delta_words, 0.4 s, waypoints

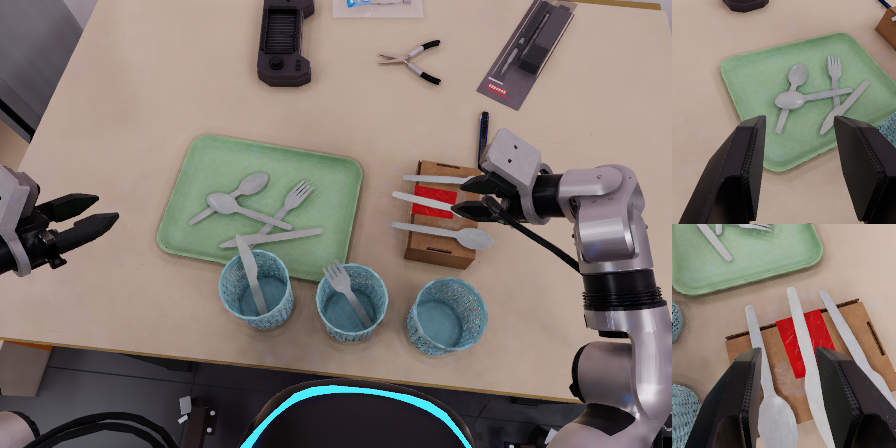R 169 528 257, -66 68 31, 45 3 89, 32. L -288 492 224, 60 48 64, 78 -15 -61, 40. Camera 669, 0 92 38, 100 0 0

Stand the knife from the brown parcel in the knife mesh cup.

R right 14 down 48 away 18 tipnear 2 tipright 7 open 1 L right 0 close 1
